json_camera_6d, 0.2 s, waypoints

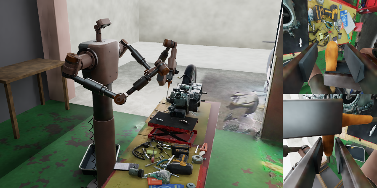R 174 -99 1876, 23 34 91, -23 93 -29, 18. L 211 -97 1870, -16 96 -23, -26 -26 -93, 41. Camera 1049, 0 -94 -34
{"right": {"position": [0.174, -0.099, 1.876], "rotation": [0.947, 0.143, -0.289, -0.228, 0.930, -0.289], "gripper": 0.018}, "left": {"position": [0.211, -0.097, 1.870], "rotation": [0.953, 0.086, -0.290, -0.259, -0.265, -0.929], "gripper": 0.041}}

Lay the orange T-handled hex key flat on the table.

{"right": {"position": [0.170, -0.072, 1.867], "rotation": [0.946, 0.144, -0.291, -0.231, 0.929, -0.288], "gripper": 0.006}, "left": {"position": [0.214, -0.114, 1.873], "rotation": [0.953, 0.085, -0.292, -0.261, -0.264, -0.928], "gripper": 0.040}}
